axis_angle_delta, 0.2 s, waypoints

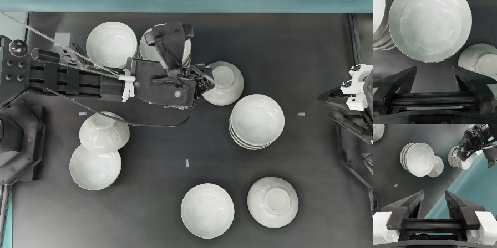R 13 -233 272, 30 56 -78, 45 63 63, 37. L 134 37 90, 48 13 -87, 23 -97 -2, 64. Camera -162 -4 799, 26 1 -96, 1 -100 -1

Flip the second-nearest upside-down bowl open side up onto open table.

right position: 0.4 2.4 0.9; rotation: -0.31 -0.95 -0.07 6.8; gripper: 3.8
left position: -1.2 -2.6 7.0; rotation: -0.05 0.45 -0.89 12.5; gripper: 6.5
